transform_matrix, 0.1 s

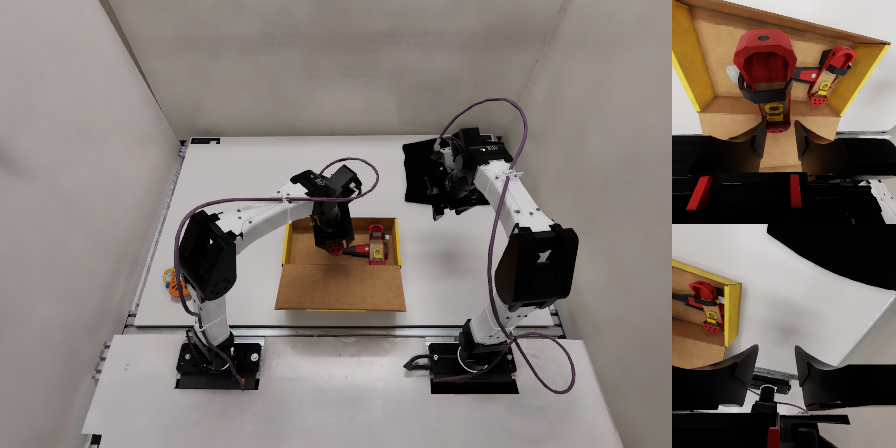R 334 -265 165, 33 10 -94, 27 -96 -1, 55. L 260 24 128, 25 -9 -97, 12 -99 12, 44. Camera -209 2 946, 54 2 -84, 1 -100 -2
right matrix: 0.907 0.266 0.328 0.334 0.247 -0.964 0.099 -0.265 0.342 -0.009 -0.940 0.165; gripper: 0.055
left matrix: 0.962 0.115 0.247 0.260 0.141 -0.986 -0.087 0.024 0.234 0.118 -0.965 0.128; gripper: 0.044

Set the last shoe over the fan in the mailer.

right matrix: 0.906 0.266 0.329 0.334 0.247 -0.964 0.099 -0.265 0.343 -0.009 -0.939 0.165; gripper: 0.054
left matrix: 0.970 0.007 0.245 0.255 0.040 -0.991 -0.129 -0.006 0.241 0.135 -0.961 0.129; gripper: 0.000
